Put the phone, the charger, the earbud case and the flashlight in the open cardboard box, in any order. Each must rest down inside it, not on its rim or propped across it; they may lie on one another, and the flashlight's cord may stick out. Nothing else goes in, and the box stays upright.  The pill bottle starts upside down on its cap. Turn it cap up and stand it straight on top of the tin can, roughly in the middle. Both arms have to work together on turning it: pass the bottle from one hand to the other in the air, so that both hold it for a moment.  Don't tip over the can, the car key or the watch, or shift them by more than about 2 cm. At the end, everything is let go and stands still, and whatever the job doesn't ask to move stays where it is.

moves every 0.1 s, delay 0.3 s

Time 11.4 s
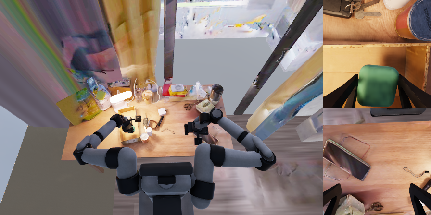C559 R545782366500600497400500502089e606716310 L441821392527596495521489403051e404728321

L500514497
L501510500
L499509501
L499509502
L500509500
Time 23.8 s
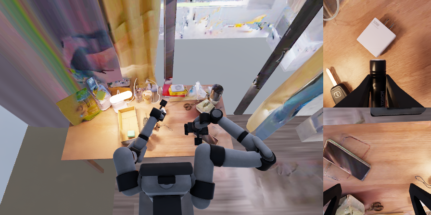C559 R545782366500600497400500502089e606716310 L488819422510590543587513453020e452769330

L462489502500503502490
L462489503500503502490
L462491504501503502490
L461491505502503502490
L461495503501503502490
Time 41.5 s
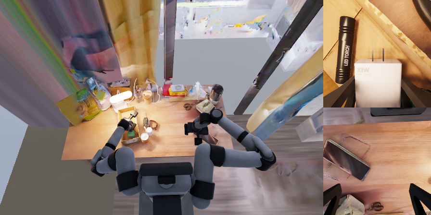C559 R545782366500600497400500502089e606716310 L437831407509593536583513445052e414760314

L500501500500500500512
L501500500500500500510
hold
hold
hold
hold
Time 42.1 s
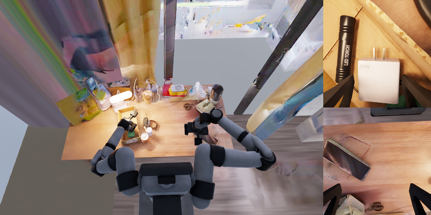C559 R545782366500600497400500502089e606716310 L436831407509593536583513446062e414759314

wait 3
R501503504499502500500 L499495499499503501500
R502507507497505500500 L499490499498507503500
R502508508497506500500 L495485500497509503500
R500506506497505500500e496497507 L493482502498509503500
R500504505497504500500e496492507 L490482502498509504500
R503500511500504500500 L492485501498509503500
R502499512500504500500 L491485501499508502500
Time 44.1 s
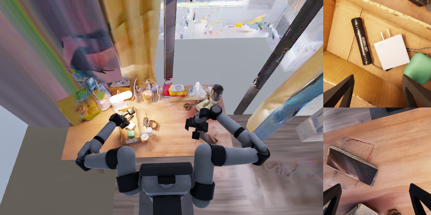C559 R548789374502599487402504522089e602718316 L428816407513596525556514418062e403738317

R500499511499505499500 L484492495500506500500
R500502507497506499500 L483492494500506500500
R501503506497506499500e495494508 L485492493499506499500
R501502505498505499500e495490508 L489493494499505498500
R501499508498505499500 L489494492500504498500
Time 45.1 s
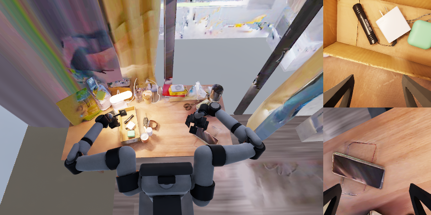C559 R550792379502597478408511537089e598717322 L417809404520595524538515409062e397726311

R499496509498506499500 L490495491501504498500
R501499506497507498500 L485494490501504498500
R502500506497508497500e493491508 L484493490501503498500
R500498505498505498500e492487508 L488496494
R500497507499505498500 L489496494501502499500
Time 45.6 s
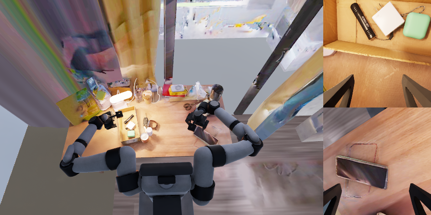C559 R551793382503596472413516547089e596715325 L413805400526594524530516406062e394721307

R499496509499507498500 L490495492502503498500
R501499507497508497500 L485493490502503498500
R501499505497507497500e491491509 L485494492501502498500
R501499507496510495500e489488511 L487494492502502498500
R502497511496513493500 L488494491503503497500
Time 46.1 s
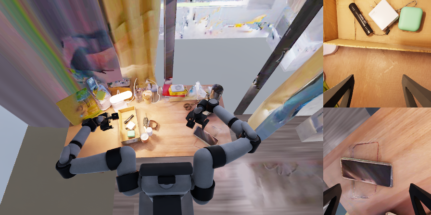C559 R552793384504595468420523556089e593712329 L408803397531592526525518405062e393716304

R501497509498509495500 L489497493
R502500506497510495500 L490499493501501499500
R505502507496515492500e486492512 L495497494502503498500
R506503508496517490500e483490514 L494498495
R504501511498515489500 L495500497
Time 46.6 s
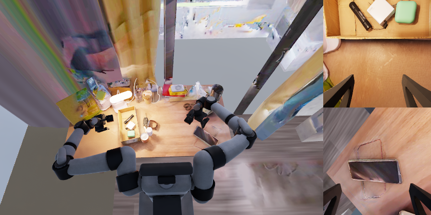C559 R553793387507592462432532566089e589710332 L403800394535590528521522405062e392712302

R503501511499515489500
R505504506498515488500
R509509502499514487500e484494511
R509509503500514487500e482492511
R506508505503514489500
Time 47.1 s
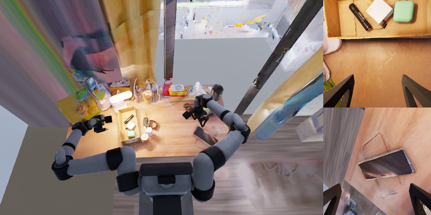C559 R557795391510588454463546581089e583708338 L402799393537589529518523405062e392711301

R503508505504513490500
R503508500502508493500
R504510499502507493500e488498506
R507512500503510491500e486498507
R505511500503510492500
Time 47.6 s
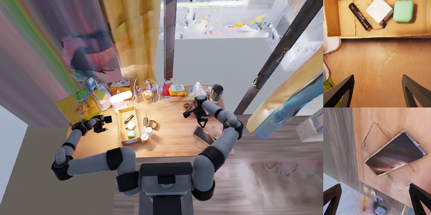C559 R561799392517586452492549587089e577708342 L402799393537589529519523405062e392710301

R502509502504508493500
R503512499504509493500
R506515496504509492500
R503511496502506495500
R502512495502505496500e493502503
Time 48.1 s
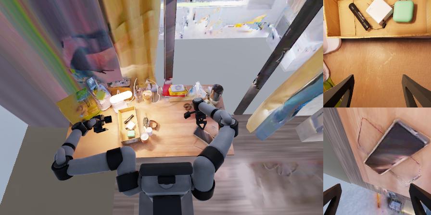C559 R564804392521586454511545589089e572708344 L402799393537588529519523405062e392710301

R504513496504507495500e492503503
R505513496505509493500
R502509499504506495500
R501510497504506496500
R502513495504507495500
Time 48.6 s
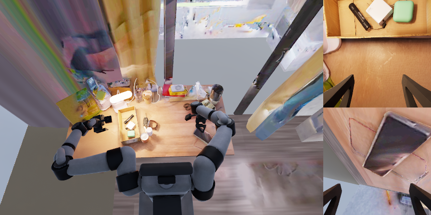C559 R567811390525587457529536589089e570711345 L402799393537588529519523405062e392710301

R503514494504507495500
R499512496504506496500
R499510497505506497500
R498510497505506497500
R498509496504505498500
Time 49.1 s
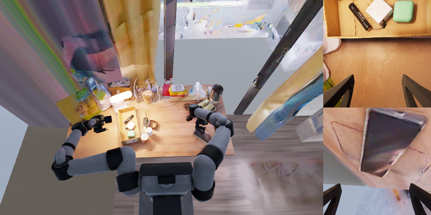C559 R569816389529588461542525587089e569715346 L402799393537588529519523405062e392710301

R500509495503505498500
R499507496503505498500
R501507496502504497500
R500506496502504498500
R499506497503504499500
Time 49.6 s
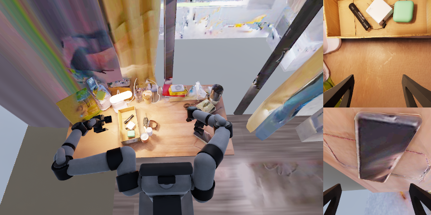C559 R569820388530589466551515585089e569719346 L402799393537588529519523405062e392710301

R498505498503503499500
R500506496502503498500
R501506496502504498500
R500505496503504499500
R499505496503503499500
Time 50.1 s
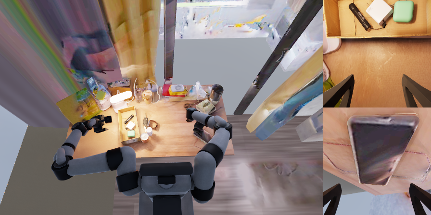C559 R569822388532590469556508582089e570722345 L402799393537588529519523405062e392710301

R501505496502503498500
R501506496502504498500
R499505497502504499500
R499506496502503499500e500503500
R500504496e499500500
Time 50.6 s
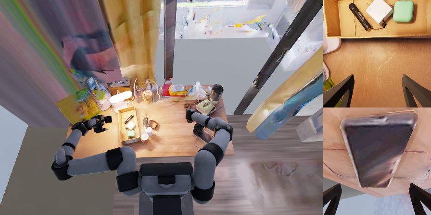C559 R570824387533590473560502580089e571725345 L402799393537588529519523405062e392710301

R501501499
hold
hold
hold
hold
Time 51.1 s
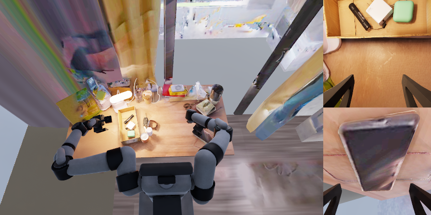C559 R569826386533591474563500578089e571727344 L402799393537588529519523405062e392710301

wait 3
R501504499
R501508499
R502509499
R500510500
R500508501
R501506503
R501505503
R501505503e495499502
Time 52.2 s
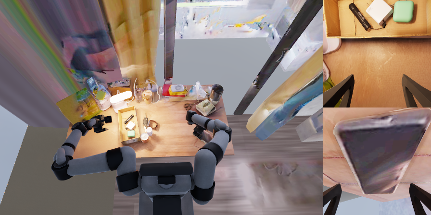C559 R570829384533590472564500577089e570728344 L402799393537588529519523405062e392710301

R500505504e495498503
R500504502
R499503504
R500504503
R501504502
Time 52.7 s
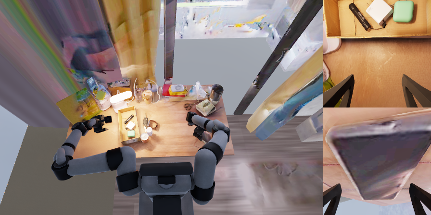C559 R571833384533590472564500577089e569730345 L402799393537588529519523405062e392710301

R500503502
R500504502
R500505502
R500504503
R500504503e496499502
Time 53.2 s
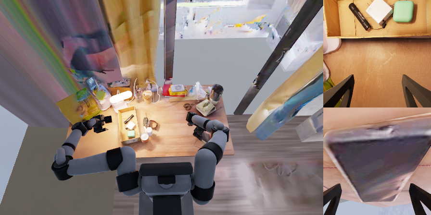C559 R571834384533590472564500577089e568730345 L402799393537588529519523405062e392710301

R500504503e496498502
R500502501
R499499504
R500499503
R500499503
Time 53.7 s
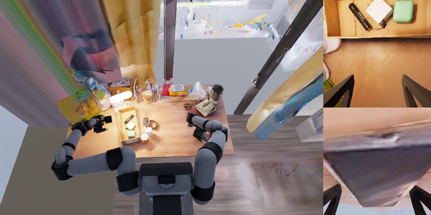C559 R571836384533590472564500577089e567731345 L402799393537588529519523405062e392710301

R500499502
R499499502
R500499502
R500499502
R500499502
R500499502
R500499502
R500499502
R501499502
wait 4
R499500501500500500471
R500500500500500500471
R500500500500500500483
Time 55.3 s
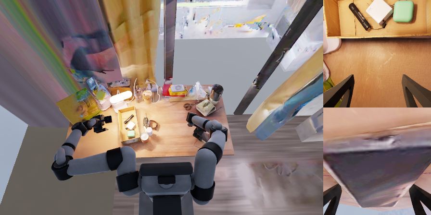C559 R571836384533590473564500577089e567731345 L402799393537588529519523405062e392710301

R500500500500500500483
R500500500500500500483
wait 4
R498494502498496501490
R496487503497493502490
R489478509496490503490
R482472516495487503490
R479472518495486503490
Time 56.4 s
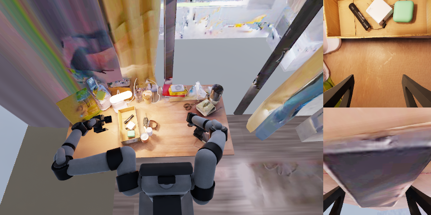C559 R571835384533590472561502579078e566729346 L402799393537588529519523405062e392710301

R472474518495486504490
R471477516495486504490
R471478515496486504490
R477483512498489503490
R484488509499492502490
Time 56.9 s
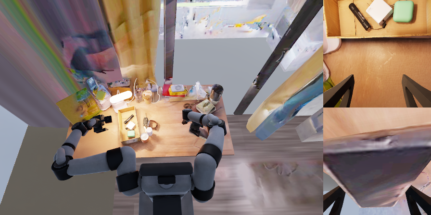C559 R561824389533589469543515589078e562720349 L402799393537588529519523405062e392710301

R489492506498494501490
R489493505498494501490
R487492506499494501490
R488492507499494501490
R488493507499494501490
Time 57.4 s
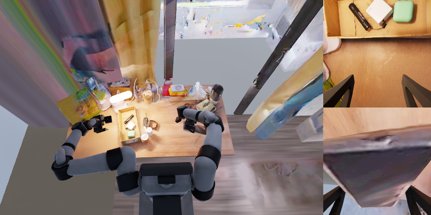C559 R552818393533589470528521593078e558715350 L402799393537588529519523405062e392710301

R487493506499494502490
R488493506499494502490
R490493506499494501490
R488494506499494501490
R486494506499494501490
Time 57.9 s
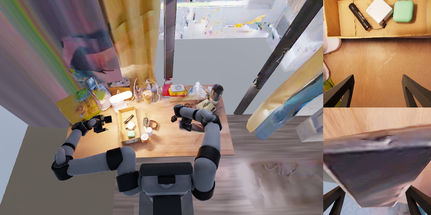C559 R544815395532590471517525595078e555713351 L402799393537588529519523405062e392710301

R487494507499494501490
R488494507499494502490
R489494506499494502490
R489495506500494501490
R486495507500494502490
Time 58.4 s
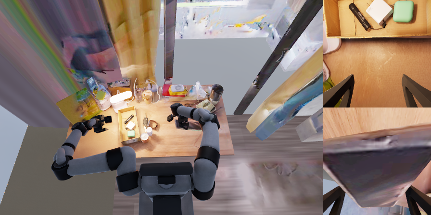C559 R538813397532590471506528596078e552711351 L402799393537588529519523405062e392710301

R485495506499494502490
R485495506500494502490
R486495507500495502490e498501501
R485495507500494502490
R485498504499494503490
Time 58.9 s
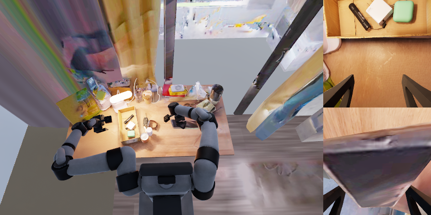C559 R532812398532591472496531595078e550711352 L402799393537588529519523405062e392710301

R485499502499494503490
R483498504500494502490
R485498504500495502490
R484498504500495503490
R485498504500494502490
